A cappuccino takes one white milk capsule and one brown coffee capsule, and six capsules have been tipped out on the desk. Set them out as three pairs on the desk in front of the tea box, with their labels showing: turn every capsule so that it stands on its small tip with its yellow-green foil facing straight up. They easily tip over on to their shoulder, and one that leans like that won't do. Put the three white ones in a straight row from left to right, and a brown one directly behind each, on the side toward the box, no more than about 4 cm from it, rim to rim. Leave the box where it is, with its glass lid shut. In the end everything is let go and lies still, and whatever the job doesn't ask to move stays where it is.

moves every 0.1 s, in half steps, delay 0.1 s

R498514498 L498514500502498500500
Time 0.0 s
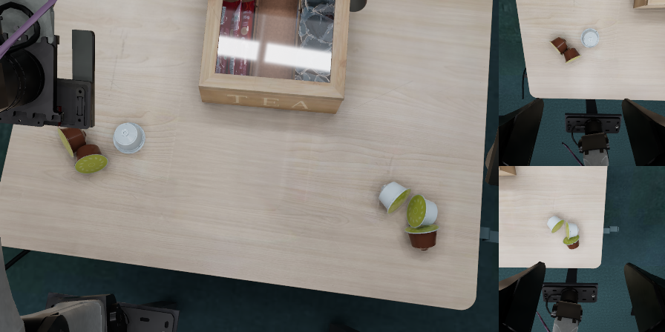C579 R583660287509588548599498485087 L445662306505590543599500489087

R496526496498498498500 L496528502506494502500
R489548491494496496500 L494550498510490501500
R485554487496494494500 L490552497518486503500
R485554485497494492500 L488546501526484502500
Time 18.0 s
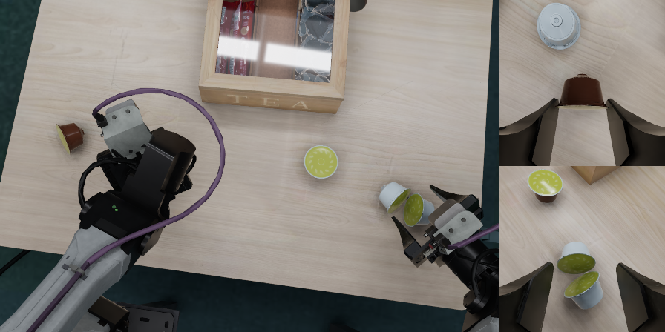C579 R565717283445532577574477563068 L465724296483580558591491540053

R489492483504476504500 L567492453466458466490
R483490483502484506500 L574490465466458466490
R479486483503488508500 L576488473466460466490
R477482486503492510500 L577488482466460466490
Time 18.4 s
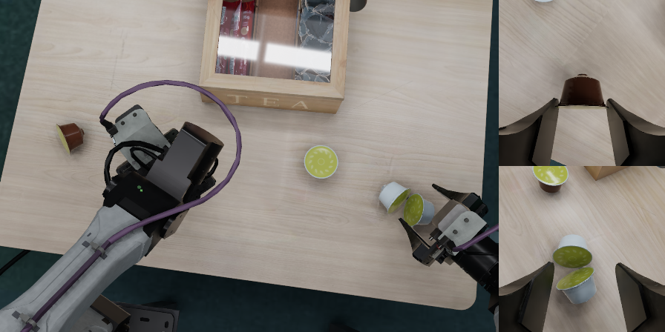C579 R567719283439534572567474569068 L476724292488590543581484556053

R479480487501494512500 L577488488466462466490
R483480491501496514500 L578486494466462466490
R483480491499498514500 L578486500464462467490
R485484491499498512500 L577486507464462467490
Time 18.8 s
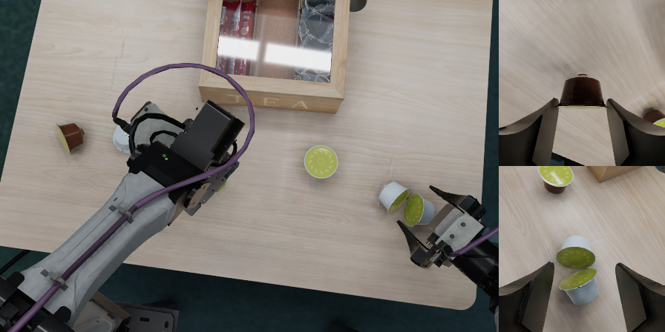C579 R566718282438533571566472570068 L488724294498596529567480571053

R485490491497498510500 L573486513462462467490
R489494491497500508500 L569486513462462467490
R494496494496500506500 L563486518462462467490
R498498496 L557488514462462467490
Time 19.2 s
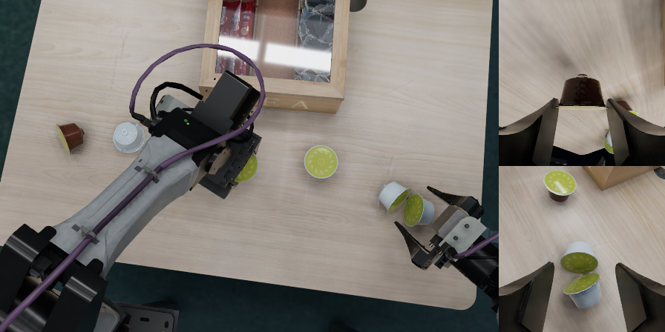C579 R564717281436530570566475571068 L500724299511598517551480584053

L551490510460464467490
L543492507460464467490
L539494507461464465490
L532494504464464467490
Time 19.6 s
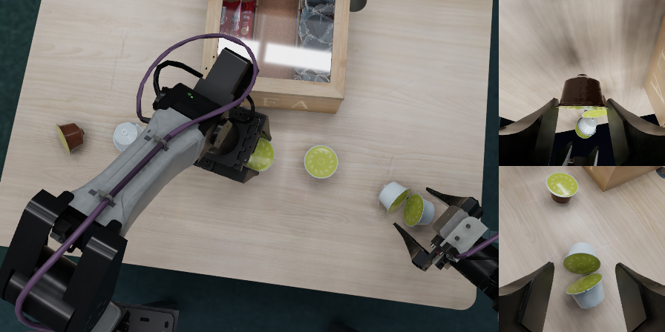C579 R564716281435530570566477571068 L506725302524597504534487593053

L528496506468466468490
L522500502472474476490
L514506497477480482490
L509512489481488489490
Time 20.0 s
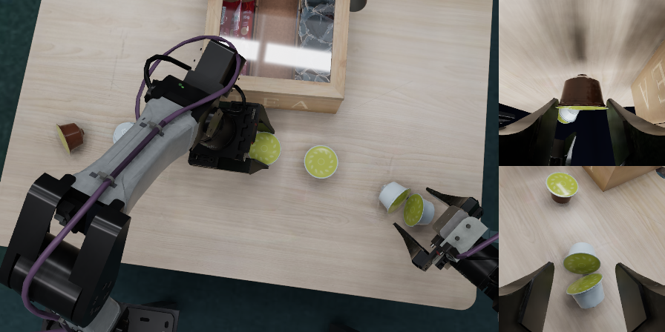C579 R564716281435530570566477571068 L508725304536593498519494598053

L507516485483492493490
L505520484486494497490
L503522484486496497490
L503516484486496497490
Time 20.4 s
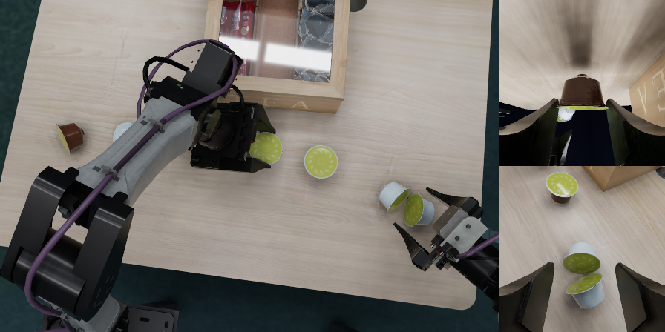C579 R564716281435530570566477571068 L509727304539592497517496599053

L503510486488496497490
L501506486488496499490
L501504484488496499490
L501504484488496499490
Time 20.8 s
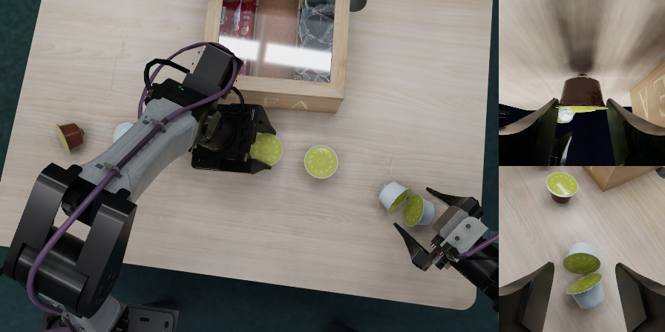C579 R564716281435530570566477571068 L509728304539592497517496599053

L501504484488496499490
L501504486488496499490
L499504488490498501490
L497504488492498501490
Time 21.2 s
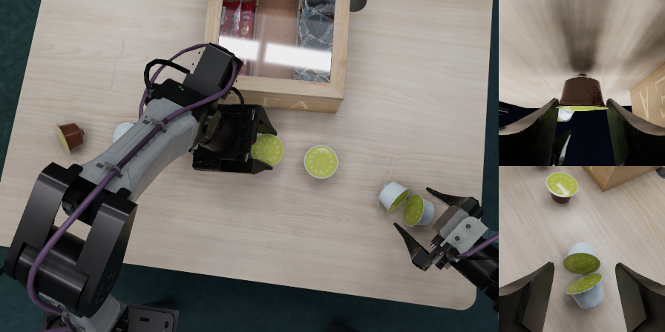C579 R564716281435530570566477571068 L510728304541591496515498599053

L497502490494500502490
L495500492
L496500494
hold
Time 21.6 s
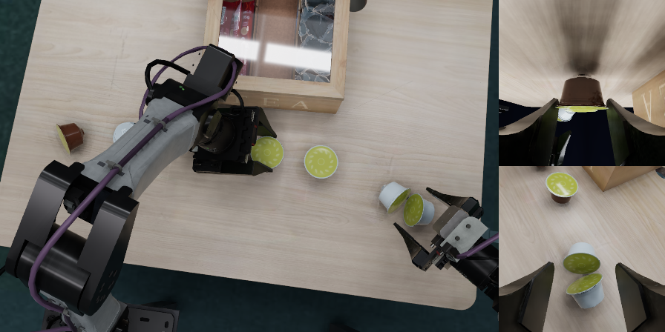C579 R564716281435530570566477571068 L510729303540591493514501599053

hold
hold
L500498504
L502498504
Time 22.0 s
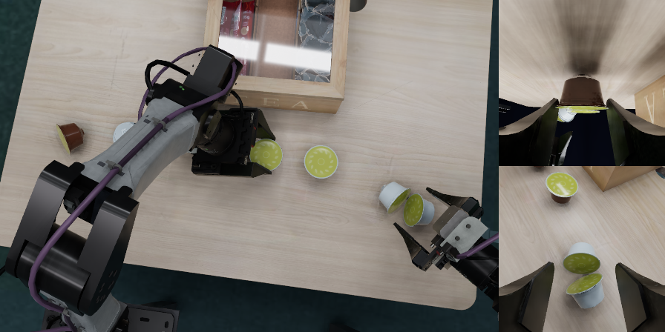C579 R564716281435530570566477571068 L509729302540591492514502599053

L502498504
L502498504
L502498504
L502498504
R503512510502502498500 L502504504502500500528
R503522520504502496500 L502508504502500500528
R500534522 L502508504502500500526
R489550515 L502506506
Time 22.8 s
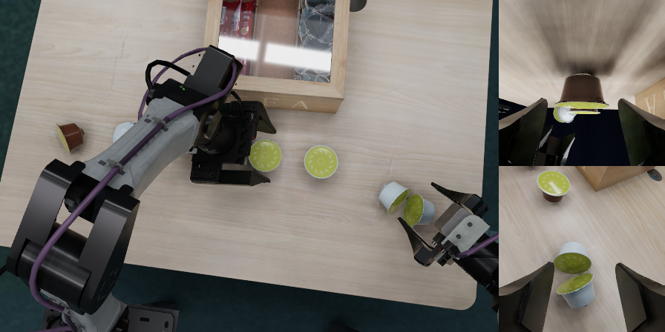C579 R566716284437529572566472569068 L509730302539592492514503599079

R485552511494502504500 L498488504
R487548511494504502500 L496472504502498500500
R489542511 L486450505
R491540511 L476430506
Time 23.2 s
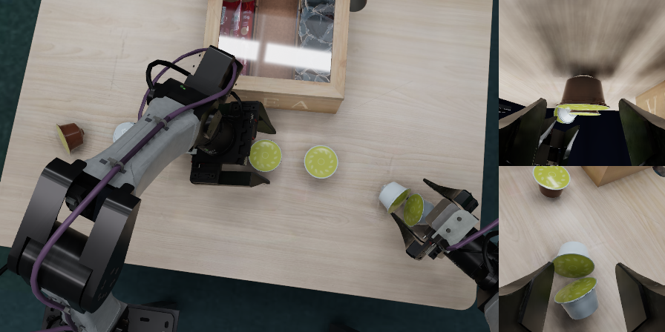C579 R564722286437529572566472570068 L509730302539592491514504599080

R488540505494502504500 L454430505506496500500
R484542501492502505500 L438438502508496499500
R484532497492502505500 L426454497508494499500
R486522495492500503500 L421470490506494502500
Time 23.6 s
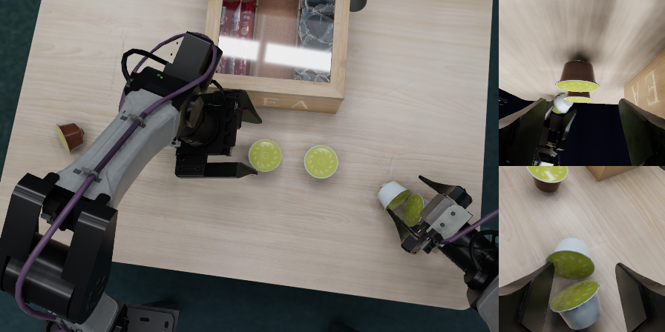C579 R564727288437529572567473569068 L502722305539592494509503600080

R489516493494502502500 L418480482504494502500
R489516491492502503500 L416484476504494504500
R487516489492500505500 L414484480504494504500
R487518487492500505500 L412484480506494504500
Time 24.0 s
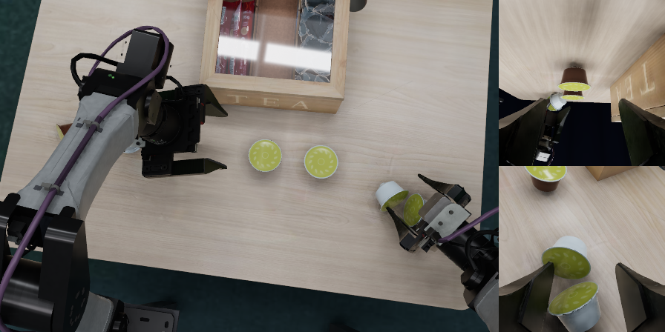C579 R564727288437529572567472569068 L489719306540592498501501600080

R487516489492500505500 L415484482506494504500
R491512491494500502500 L414486478504494504500
R496504496498500502460 L416486478504494504500
R500500500500500500460 L416488478504494504500
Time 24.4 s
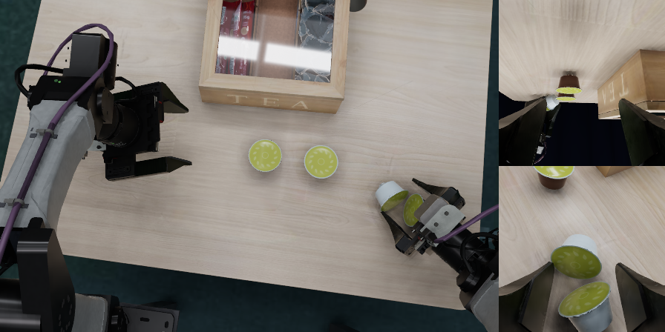C579 R562729287437530571567476570060 L475717307539592503493499600080

R500500500500500500460 L418490478504494504500
R500500498500500500473 L420490478504494504500
R498486498498500502473 L420490480504494504500
R496474496498500502473 L420490482506494506500
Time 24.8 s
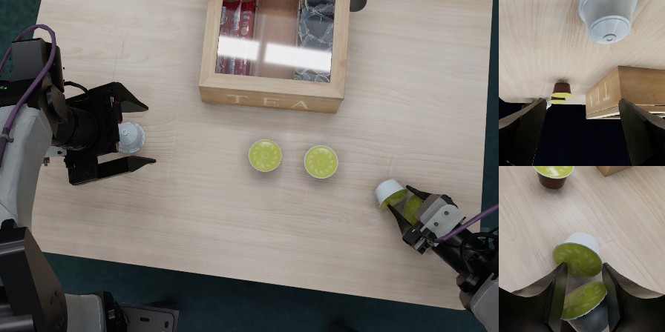C579 R562729287437530571567476570038 L460716307538592508484498599080

R486454495490506499490 L421490486506494506500
R478436498482510495490 L421492492506494506500
R464440497469518492490 L419494496506494506500
R459458493457526493490 L420498502506494506500
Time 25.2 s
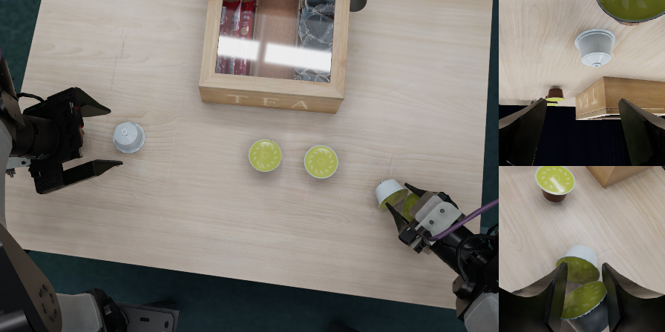C579 R559722287438533571567474570038 L447716306537592513476496597080

R462480495451536491490 L428504501504492506500
R468490500449544488490 L438508500502492506500
R468496502451546483490 L450506502504492506500
R466496504457546481490 L454506505504492506500
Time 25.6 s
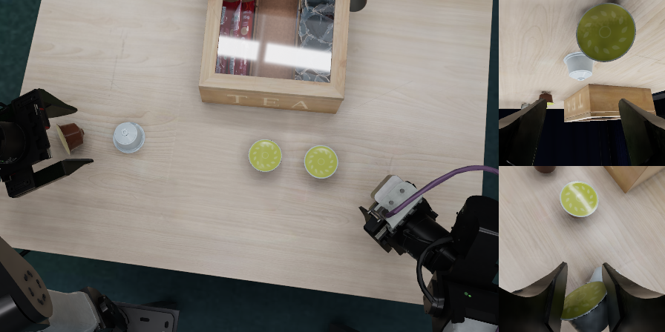C579 R547719285445551566570485570038 L435717307535592517468494595080

R464494507460544479490 L462506507506490506500
R460494507464542478490 L465506511507490508500
R459494509464540478490 L469504510509488507500
R454492507466538478490 L473506510509486507500
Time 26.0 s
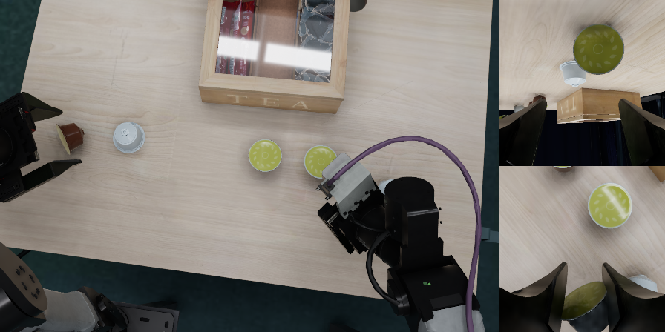C579 R536721282457571556575494566038 L431717306534592520463494593080

R453490509466536476490 L474508508507484508500
R448490506466536476490 L478510506506484506500
R446492504464534476490 L480510501504484506500
R446492498464532476490 L478510502506486506500
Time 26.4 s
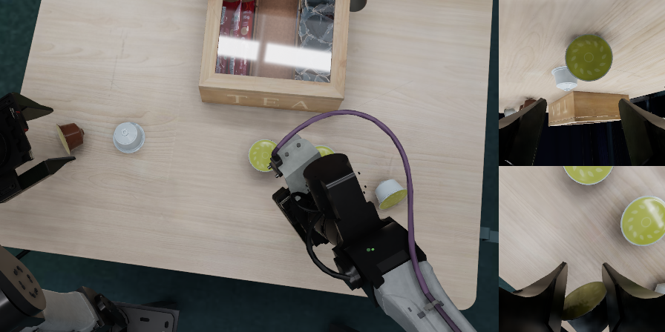C579 R523723282470585543580499560038 L427719307531592523457492590080

R450494498462530475490 L484506503507490508500
R455496493462528475490 L490502503505494508500
R469498490462528473490 L494500502504496506500
R481500487460526473490 L494500500504498506500
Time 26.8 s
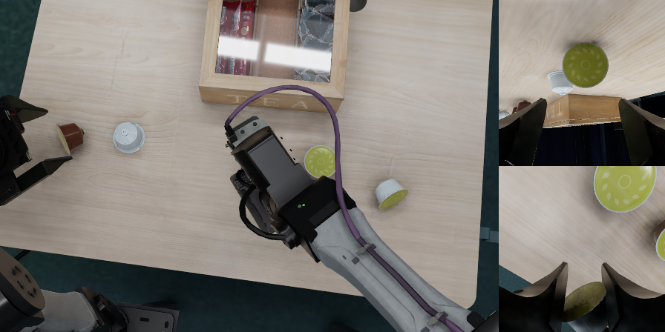C579 R511724282482594528586502551037 L426720307530592525453492588080

R493500486460524471490 L494500500504498506500
R499500488458522473490 L496500500504498506500
R505498488466518478490 L496498500504498506500
R507494487475514482490 L496496500502498506500
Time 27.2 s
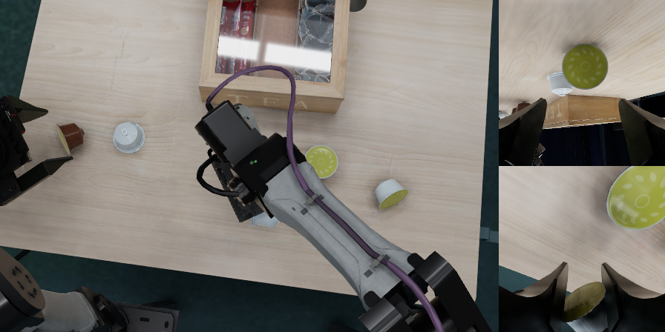C579 R507726284494599512591501541036 L426720307530592525453491588080

R509492489481510487490 L494494502
R506494494485506491490 L496498500
R508500493487504493490
R509504491490502495490
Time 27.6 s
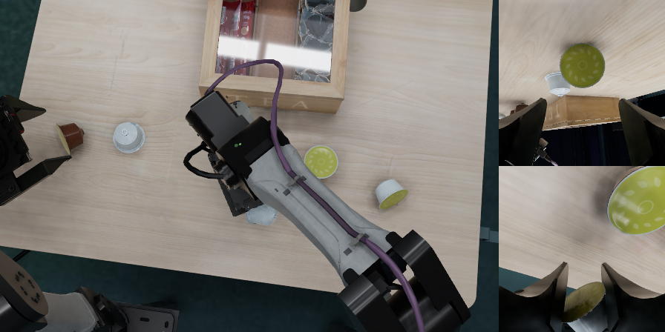C579 R506727284499600506593499538036 L425719308527592527453489587080

R510504493492502495490
R510506493492502497490
R510504493494502496490
R508502493494502496490
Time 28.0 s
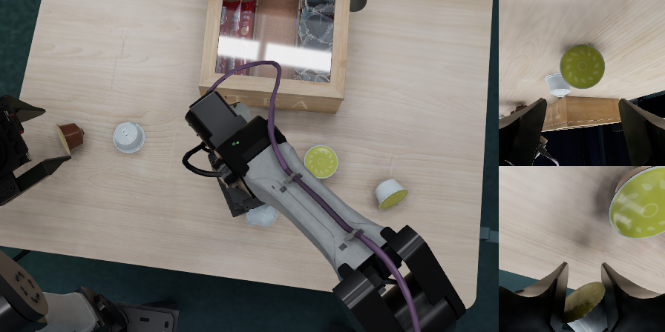C579 R506729283500600504593499537036 L425720308527593527452489587080

R508502493494502496490
R508502493494502496490
R510500495494502496490
R510500495494502496490
R508500493494500496490
R506498494
R506494496
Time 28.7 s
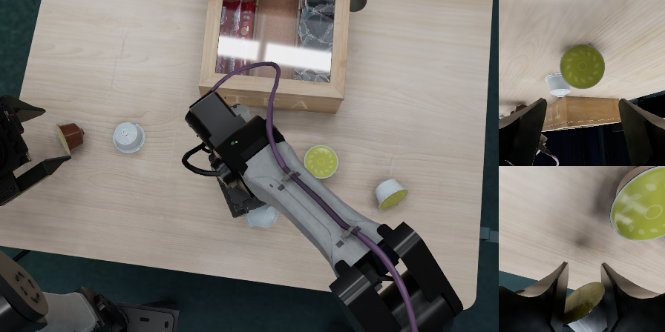C579 R506730283501600502593498537035 L425720308527593527452489587080

R504492500
R502494502
R500496504
hold
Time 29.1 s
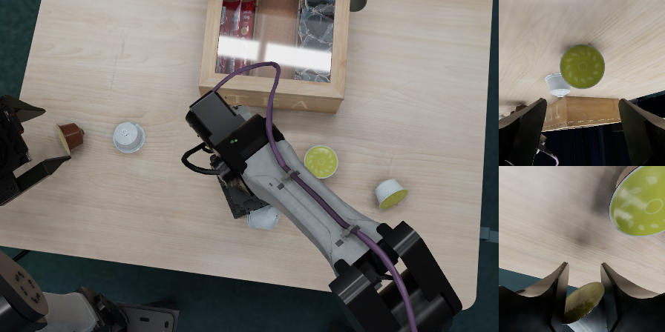C579 R507729282502600501593498537028 L425720308527593527452489587080

R500498502502500500488
hold
hold
hold
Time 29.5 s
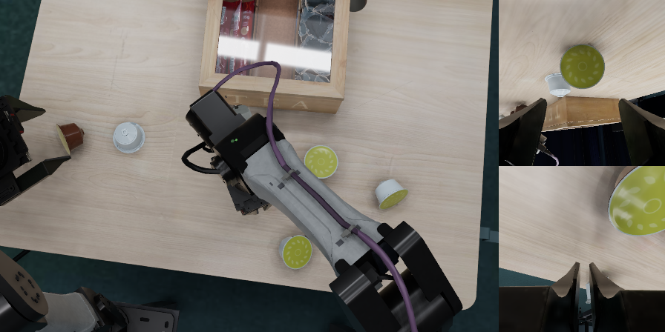C579 R507729282502600501593498537010 L425720308527593527452489587080

hold
hold
hold
R500486500500500500540 L500508504502502500500
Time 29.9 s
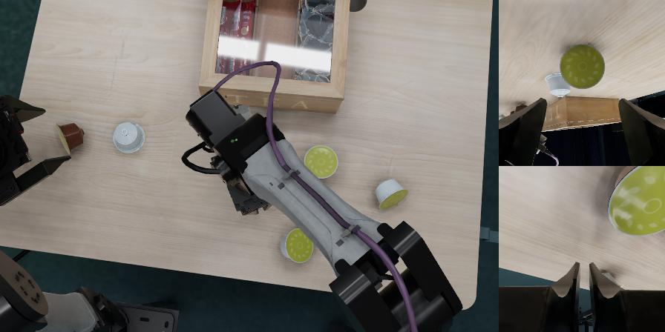C579 R507729282502600501593498537010 L425720308527593527452489587080

R502472498500500500540 L499518510
R506452494500498500540 L501530512
R511434491500498502518 L501542514502504500500
R525440478501488512512 L501550514
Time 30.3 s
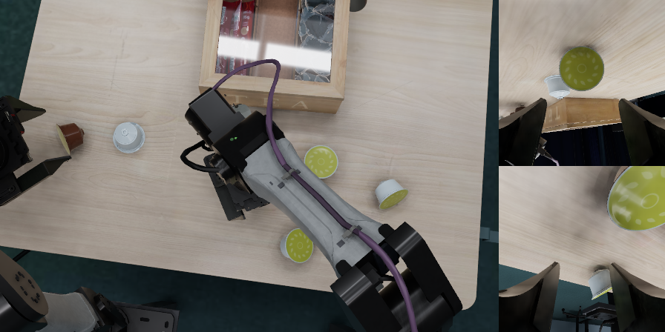C579 R507727282503600500593498537060 L425721308526592527453488587080

R538446469502478522500 L503552516500506498500
R547462459500468530500 L503550516
R545480457500460534500 L503546516
R530492466505454538500 L505544512
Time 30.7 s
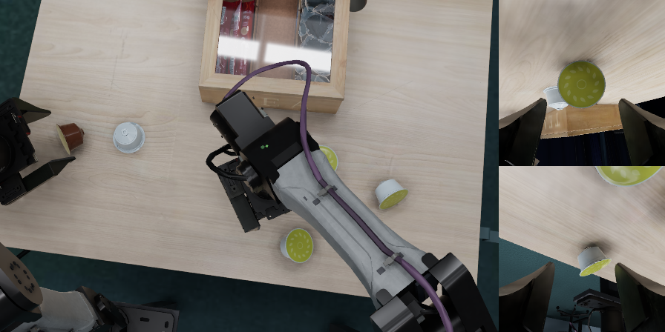C579 R514720277496600498590505543067 L425726309527592527453488588080

R518494475509452541500 L507544510
R509492485513452545500 L507536508
R503490490517454545500 L505528508
R500492494521456545506 L503520508
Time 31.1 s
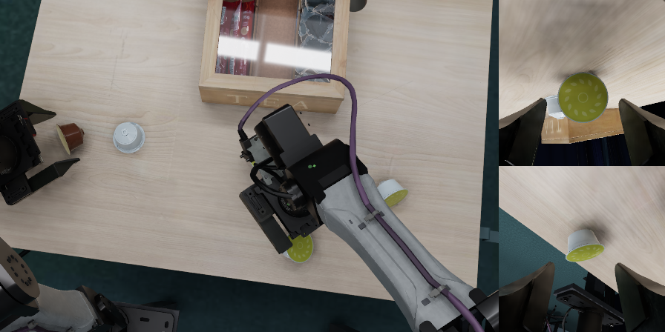C579 R521720271481598495580518558067 L426729309527592527454487588080

R498492494523456542506 L502520506
R496492498525460540506 L504520504
R494492500525462538500 L504516504
R492492501527464536505 L504508504498500496460
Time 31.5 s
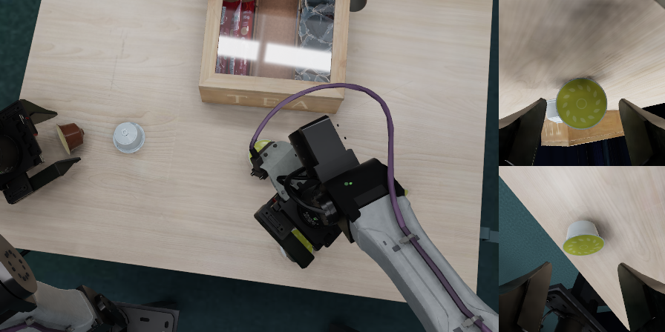C579 R524720269467594496566526571073 L426731310527592527455488588080

R492492501526466534500 L502502502500500498460
R492492501526472530500 L500500502500500498460
R494492500524476526500 L500498502500500498460
R490492503520482521500 L502486500500502500460
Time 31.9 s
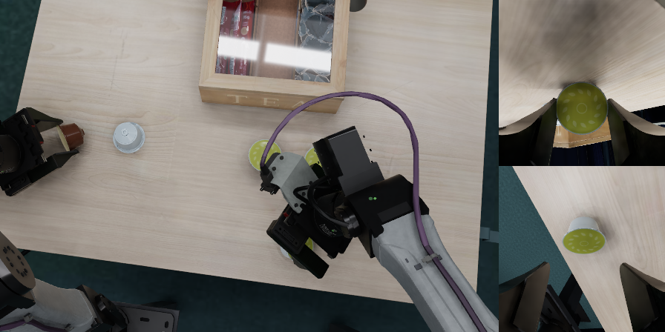C579 R525720268456590499554527580077 L426732310528592526455488588053

R488492505515486517500 L506476498500504500460
R484494507513490513500 L515466489507514508490
R486494507511492511500 L525458482511526515490
R488496505511494511500 L532454474516536523490
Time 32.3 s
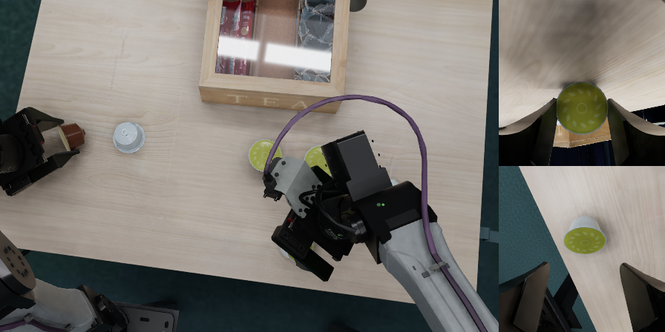C579 R525720268453588500550527583077 L427731310527592527457487589053

R488496505509494511500 L536460465518542529490
R490494505509494509500 L535472459516542531490
R492494507506496506500 L531480462516544533490
R494498504 L530482466519544537490
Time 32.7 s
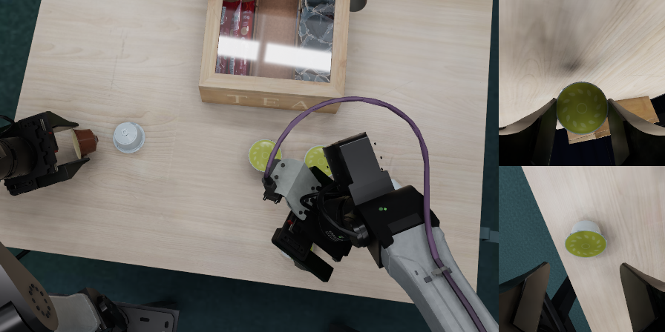C579 R524720268450586501546526585077 L434726306524592530475476594053

L528482472523544538490
L528484476525544538490
L527484480525544540490
L527486486527544540490
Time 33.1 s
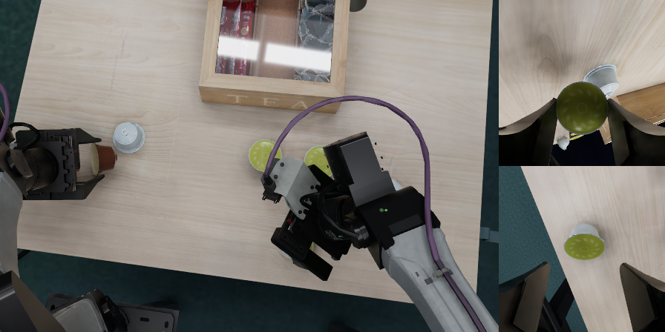C579 R524719269449586502546525585077 L442725300519593533500467594053

L529486488527544540490
L528488494527542540490
L528486498529540540490
L527486506529540540490
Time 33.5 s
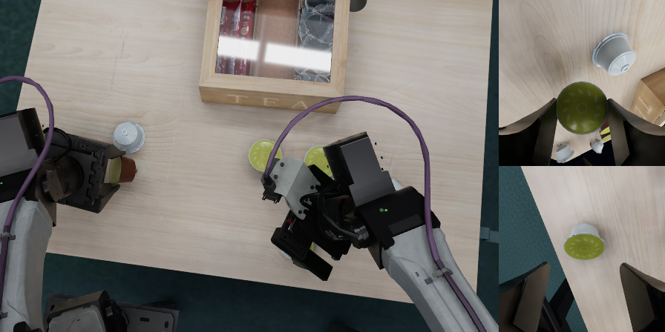C579 R524719269449586502546525585077 L450724297515591538527459587053

L527484510531538540490
L527484518531538540490
L528484522533538540490
L526482530535538540490
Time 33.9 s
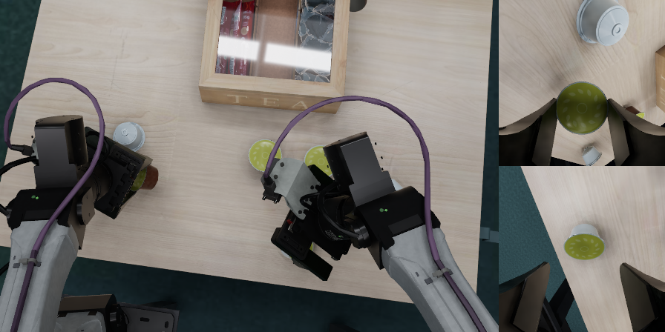C579 R524719269449586502546525585077 L459724295512589544552457574053

L526480534537536537490
L527476540537536537490
L529474544539538537490
L529472548539538535490
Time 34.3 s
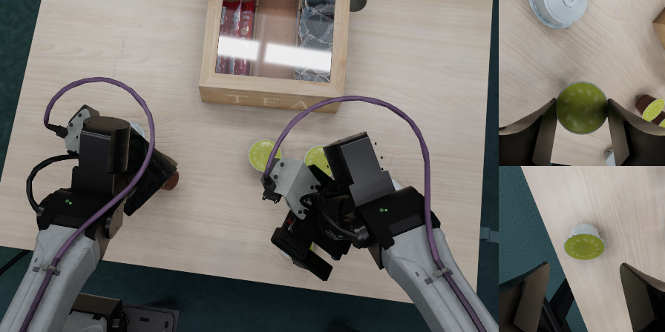C579 R524719269449586502546525585077 L467724296511586550573459554053

L530474552539538535490
L530476554539538535490
L534474558538538533490
L534470562540538533490
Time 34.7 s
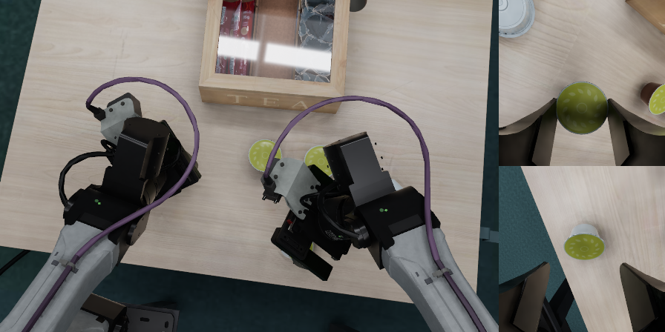C579 R524719269449586502546525585077 L475724299512582556589466531053

L535466564542538531490
L533462566544540529490
L531458566544540529490
L528460562544542529490
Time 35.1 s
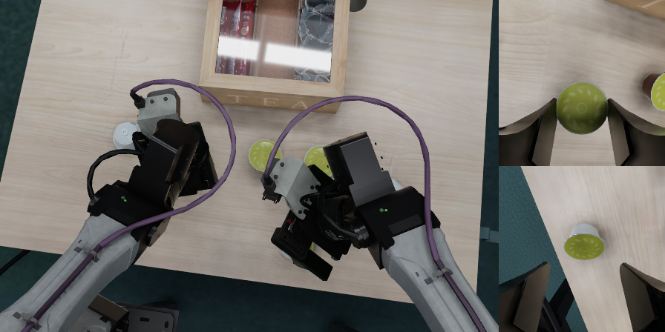C579 R524719269449586502546525585077 L481726301515579560597477507053

L526462558544542529490
L522464555544542527490
L518470549542540527490
L509480539534530522490
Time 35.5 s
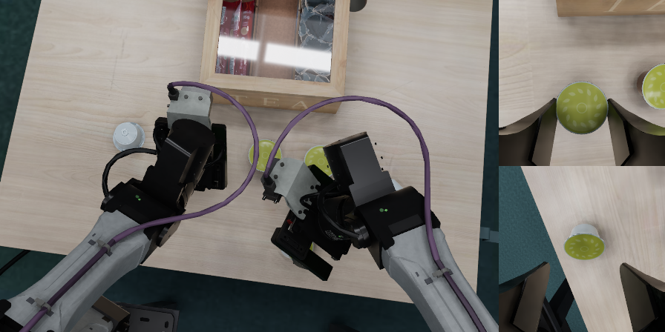C579 R524719269449586502546525585077 L485725305520573565598489482053

L504488530527520516490
L502490526523512510490
L502490524521506507490
L502490524518502503490
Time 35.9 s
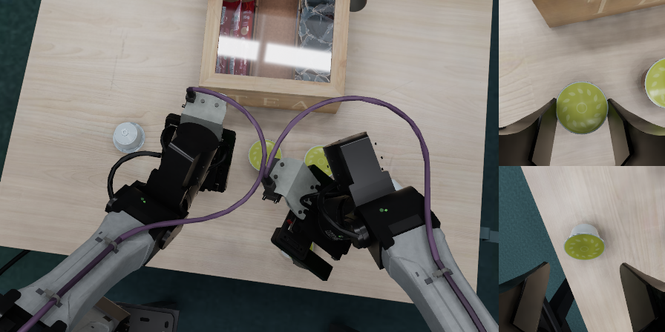C579 R524719269449586502546525585077 L486727306523571567595498470053

L500492524516500501490
L498492522514498501490
L495492518512498503490
L493492515510498503490
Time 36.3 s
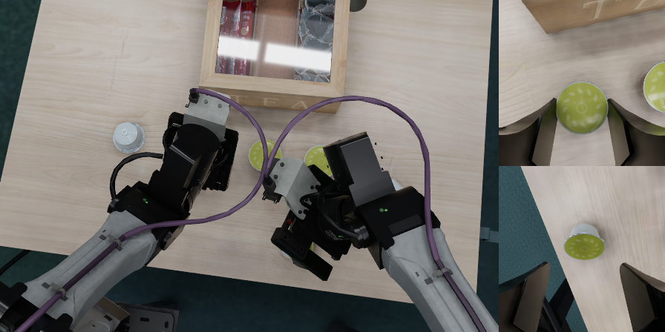C579 R524719269449586502546525585077 L487728308524569569595498469053

L493492513510498503490
L491492513510498503490
L491492513510498503490
L491492511508498503490
